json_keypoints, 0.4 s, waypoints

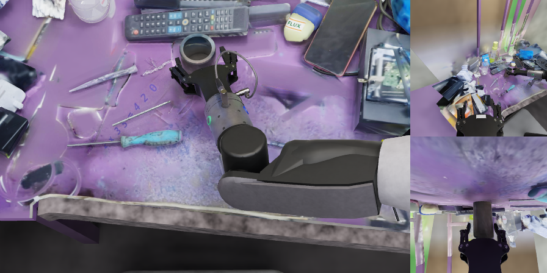R 530 4 76, 83 22 -51, -26 97 0, 69. L 363 419 294, 74 -32 -59, -40 -92 -1, 70. Camera 151 9 851, 30 -1 -95, -1 -100 1
{"right": {"points": [430.5, -22.7, 136.8, 541.8, -39.2, 75.8, 518.9, 46.8, 75.8]}, "left": {"points": [274.5, 457.3, 365.0, 345.1, 377.8, 293.3, 381.4, 460.6, 294.3]}}

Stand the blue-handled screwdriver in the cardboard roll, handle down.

{"right": {"points": [318.3, -145.9, 176.6, 429.6, -127.9, 115.5, 380.7, -51.9, 115.7]}}
